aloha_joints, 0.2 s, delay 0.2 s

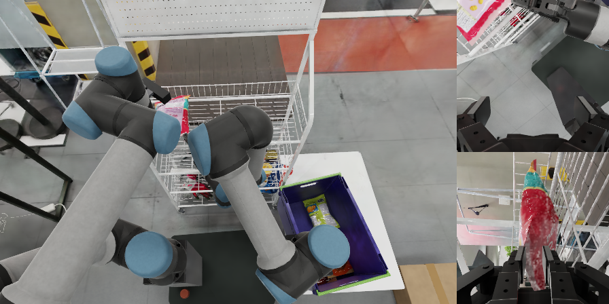R joints -149 -33 125 -267 -88 86, 442 174 97, 84 53 -9, -4 -11 -99, 18. L joints -204 -117 116 -88 -90 17, 326 249 314, -2 0 -100, -66 -75 1, 85. Camera -100 27 985, 47 -1 -88, -4 -100 -1
[-3.566, -2.038, 2.022, -1.542, -1.573, 0.289, 1.00, -2.607, -0.584, 2.186, -4.651, -1.544, 1.494, 0.22]

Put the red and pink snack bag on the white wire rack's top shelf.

[-3.566, -2.038, 2.022, -1.542, -1.573, 0.289, 1.00, -2.610, -0.557, 2.170, -4.662, -1.541, 1.495, 0.21]
